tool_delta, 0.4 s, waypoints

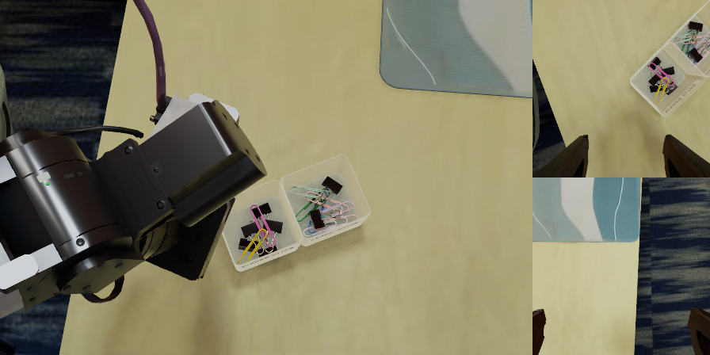R 359 484 197, 4 88 48, 100 -1 -6, 90. L -75 627 149, 13 95 29, 92 0 -40, 49. Camera 789, 0 96 27, 100 0 0

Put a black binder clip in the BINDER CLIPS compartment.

L494582562499498508499
